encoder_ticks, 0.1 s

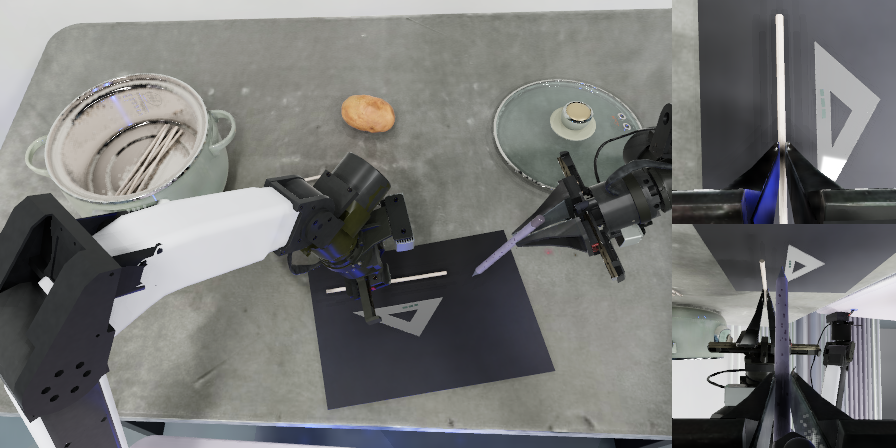R joints -2 117 86 -87 -61 58, 316 -159 138, -21 88 -42, -97 -23 1, 9. L joints -40 109 70 -32 13 36, 295 9 39, 7 -39 -92, -97 -22 2, 4. Camera -3 6 720, 49 9 -87, 7 -100 -7
2029,3376,3025,1062,1358,2704,9,1594,3289,2847,1682,2192,2453,4

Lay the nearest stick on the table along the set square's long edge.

2029,3376,3025,1062,1358,2704,0,1578,3287,2826,1717,2187,2432,0
